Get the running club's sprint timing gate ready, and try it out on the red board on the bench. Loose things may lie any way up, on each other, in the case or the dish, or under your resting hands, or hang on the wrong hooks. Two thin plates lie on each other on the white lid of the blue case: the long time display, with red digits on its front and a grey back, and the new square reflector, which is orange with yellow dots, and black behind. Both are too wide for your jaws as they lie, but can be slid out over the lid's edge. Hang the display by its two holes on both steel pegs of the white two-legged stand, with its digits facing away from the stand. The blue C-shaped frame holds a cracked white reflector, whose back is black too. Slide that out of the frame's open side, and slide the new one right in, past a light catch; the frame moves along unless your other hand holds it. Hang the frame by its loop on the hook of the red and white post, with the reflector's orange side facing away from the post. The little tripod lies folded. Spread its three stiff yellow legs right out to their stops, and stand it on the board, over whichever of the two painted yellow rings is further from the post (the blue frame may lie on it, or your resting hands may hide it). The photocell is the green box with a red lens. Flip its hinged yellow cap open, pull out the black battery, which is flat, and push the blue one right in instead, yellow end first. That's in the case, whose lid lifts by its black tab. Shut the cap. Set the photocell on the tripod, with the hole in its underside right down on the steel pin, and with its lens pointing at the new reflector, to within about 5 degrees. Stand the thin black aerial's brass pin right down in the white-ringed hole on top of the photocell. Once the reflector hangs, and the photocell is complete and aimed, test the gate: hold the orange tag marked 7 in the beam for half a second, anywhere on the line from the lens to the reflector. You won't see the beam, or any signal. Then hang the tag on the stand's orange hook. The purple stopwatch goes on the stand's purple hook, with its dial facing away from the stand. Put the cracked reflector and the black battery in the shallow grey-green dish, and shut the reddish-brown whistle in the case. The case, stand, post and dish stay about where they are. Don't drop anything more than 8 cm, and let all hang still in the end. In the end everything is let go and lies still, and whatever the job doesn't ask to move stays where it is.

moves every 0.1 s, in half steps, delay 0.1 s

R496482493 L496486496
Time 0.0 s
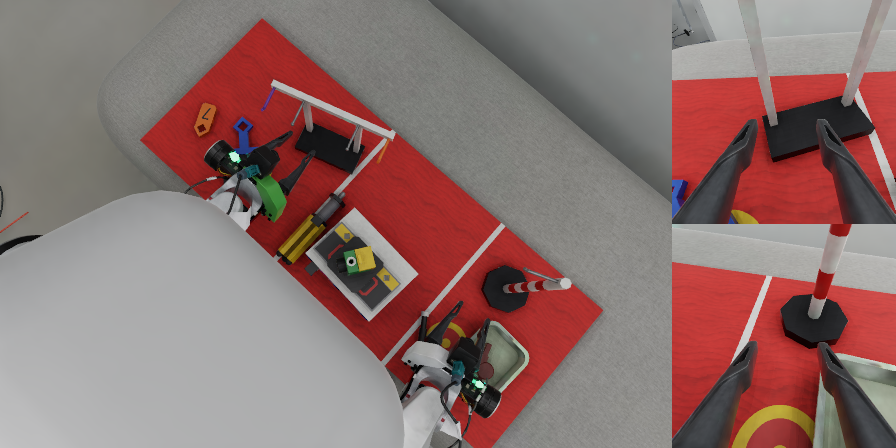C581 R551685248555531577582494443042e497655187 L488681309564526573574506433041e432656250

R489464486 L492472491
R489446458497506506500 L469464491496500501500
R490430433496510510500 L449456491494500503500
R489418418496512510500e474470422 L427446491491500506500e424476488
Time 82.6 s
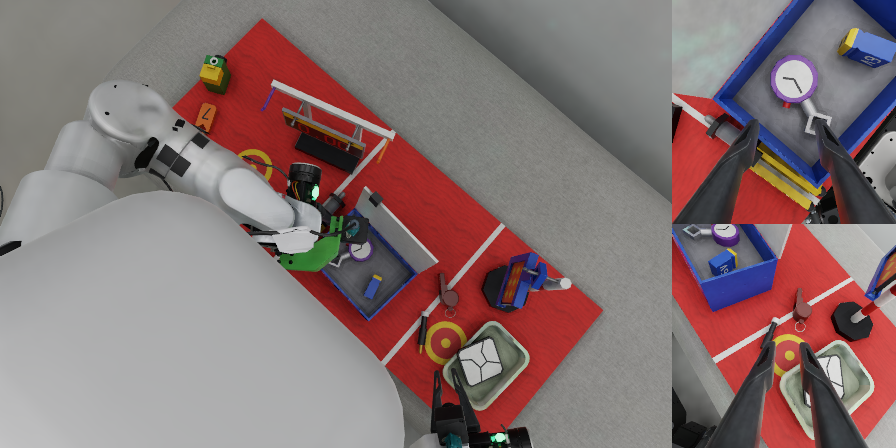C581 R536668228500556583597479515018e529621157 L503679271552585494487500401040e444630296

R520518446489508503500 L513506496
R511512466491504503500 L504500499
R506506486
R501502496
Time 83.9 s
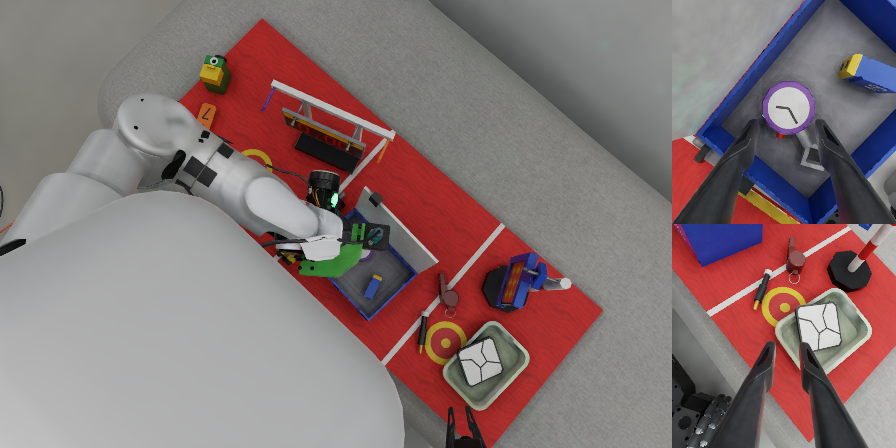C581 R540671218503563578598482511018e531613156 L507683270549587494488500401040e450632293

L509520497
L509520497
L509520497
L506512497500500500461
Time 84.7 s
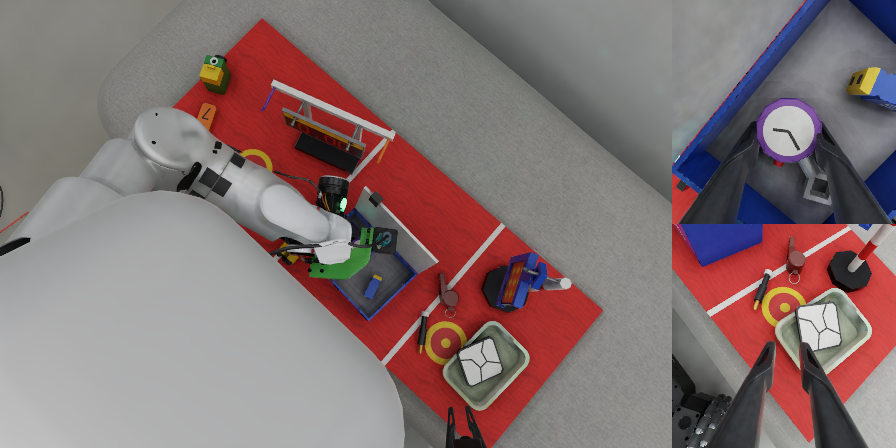C581 R540671218503563578598482511018e531613156 L510687270549587494487500401036e453634291

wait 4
L497484500
L497468500
L499460507497498494490
L497460508492496489490
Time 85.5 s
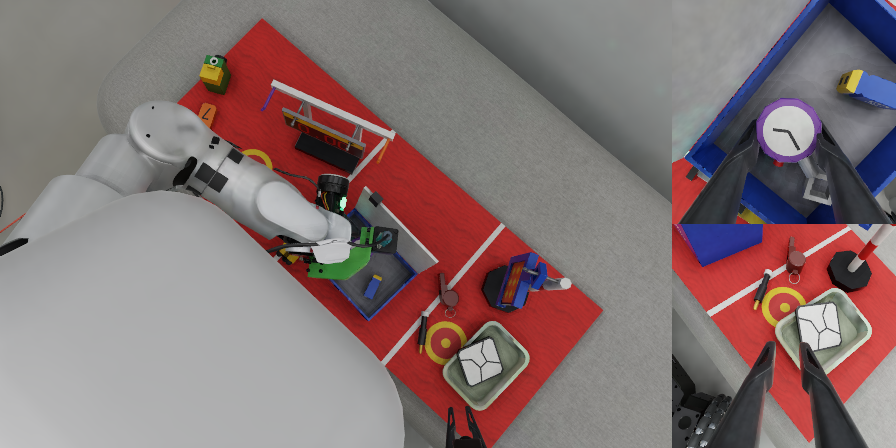C581 R540671218503563578598482511018e531613156 L510683269549587493487499401036e451633292

L489460517476490476490
L483460525462486464490
L474466531456482462490
L474464531454480459490
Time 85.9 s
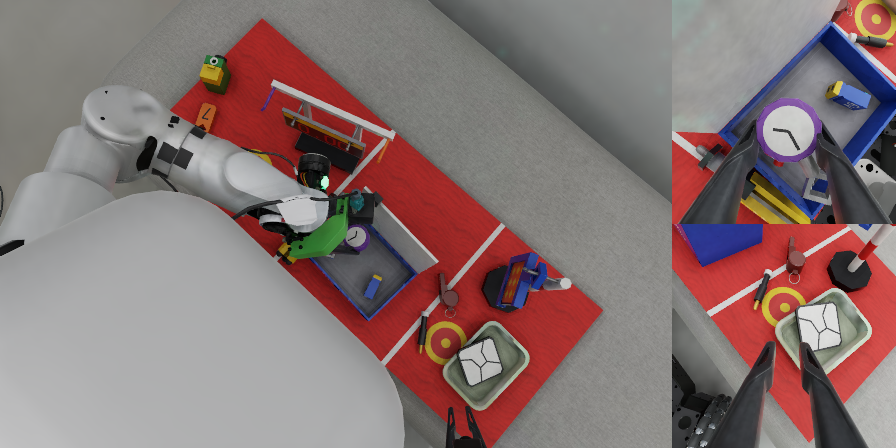C581 R540671218503563578598482511018e531613156 L508675272564575482491484402036e442631295

L476470530454476462490
L479474530452474463490
L479478530452472463490e453516479
L479482530454470464490e462520476
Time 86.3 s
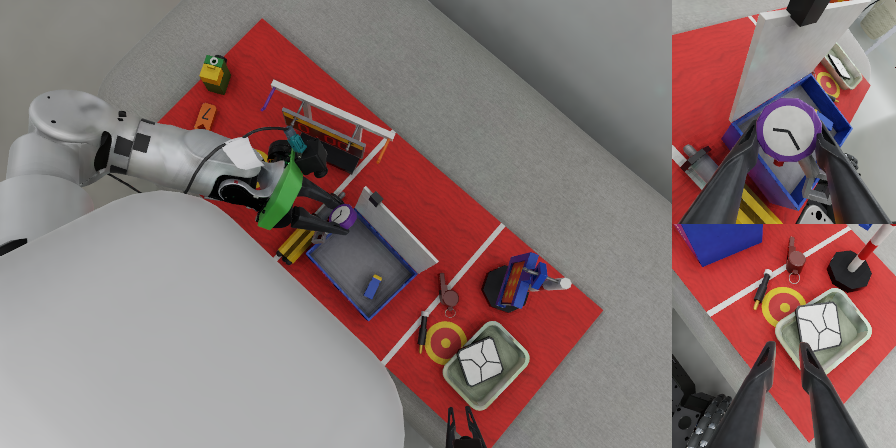C581 R540671218503563578598482511018e531613156 L503666279588538473496447415036e428632293

L477488528454468467490
L479490530455466469490
L480492528455464469490
L480494525453462470490
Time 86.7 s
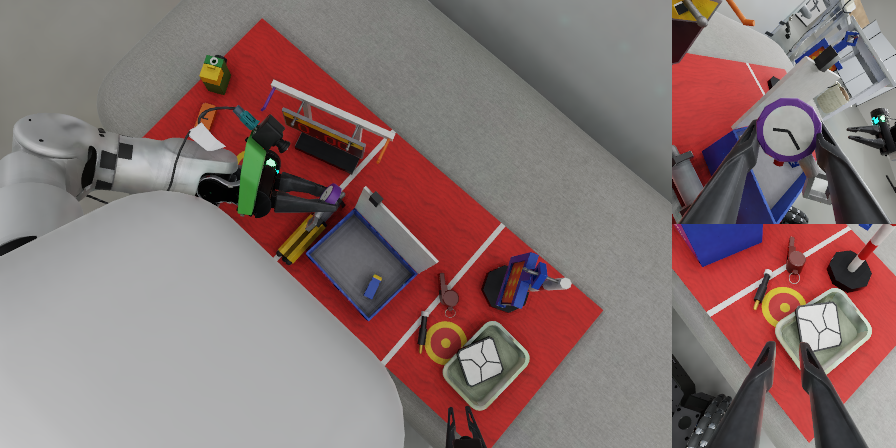C581 R540671218503563578598482511018e531613156 L499663285599505488497422438036e422636289

L479498527455460471490
L479500527455460471490
L479502527455458474490
L476506527456456476490
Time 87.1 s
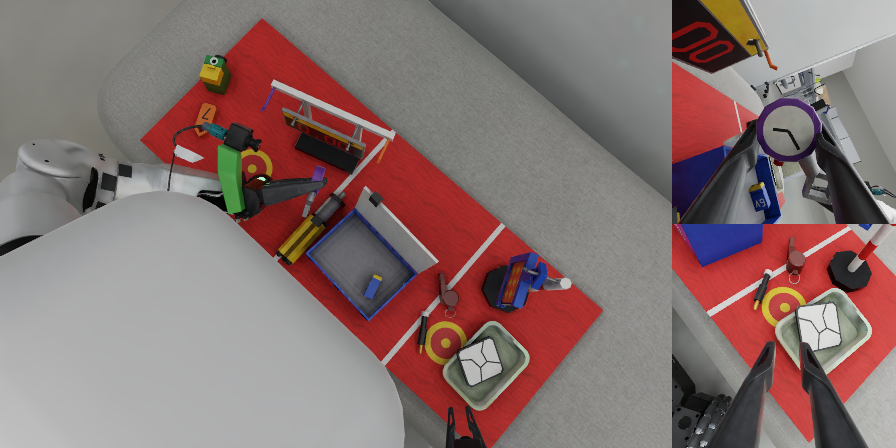C581 R540671218503563578598482511018e531613156 L495662291597484520492406466036e420641283

L476506527456456476490e495530455
L476510527456454476490e497530452
L472512525455454477490
L473512527456454479490
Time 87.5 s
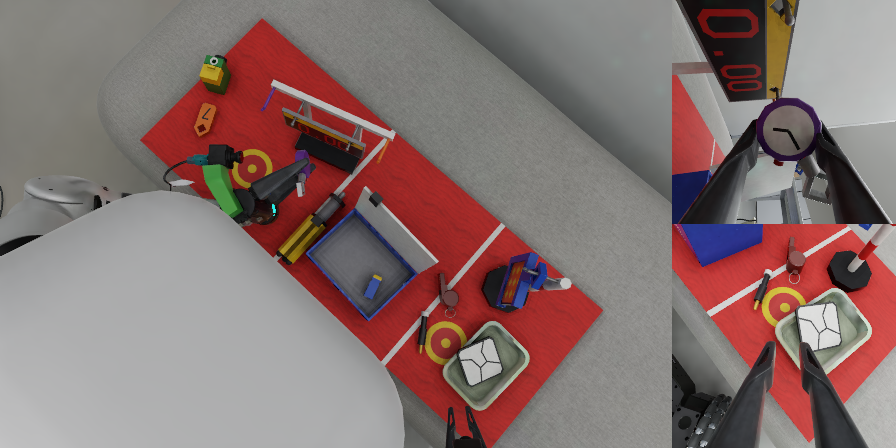C581 R540671218503563578598482511018e531613156 L490663297580480557480402494036e420647275

L472514528456454479490
L470516527455454480490
L467516527456454481490e507522451
L467518527456454481490e510522448
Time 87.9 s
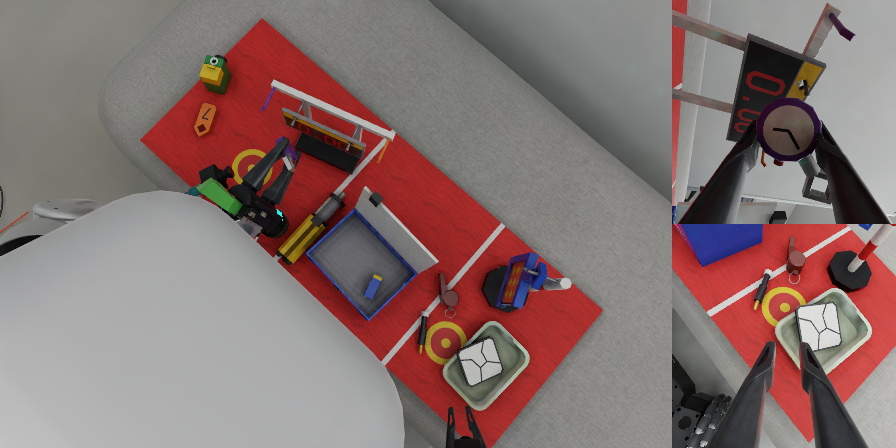C581 R540671218503563578598482511018e531613156 L484665304552494585463408516036e422650269

L463524528452454483490
L464522530452456483490
L467520527456460484490e521512468
L470516524460462486490e527514465
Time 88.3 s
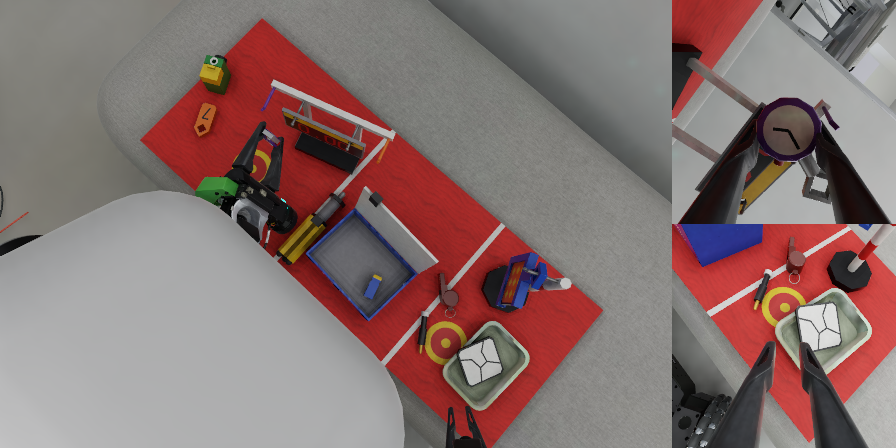C581 R540671218503563578598482511018e531613156 L477670309525518595446421529036e424653263

L477514514473472490490
L487508510486484494490
L493506504492494497490
Le507504484
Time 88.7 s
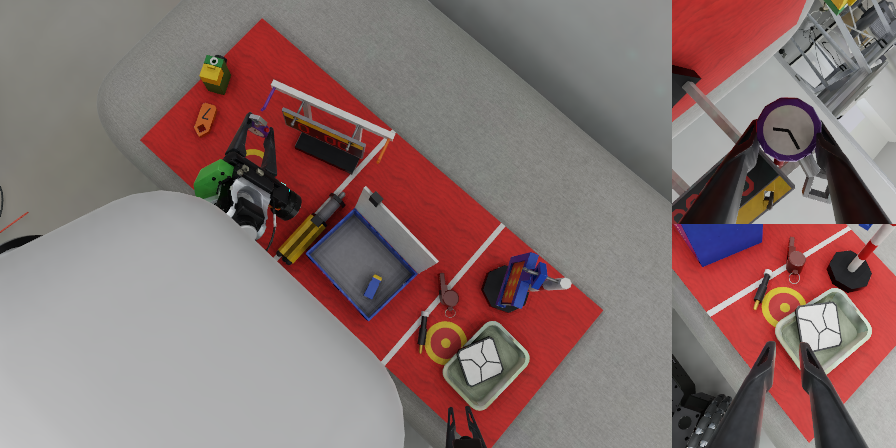C581 R540671218503563578598482511018e531613156 L473672313508537593433433532036e428655258

Le507504484
hold
hold
hold
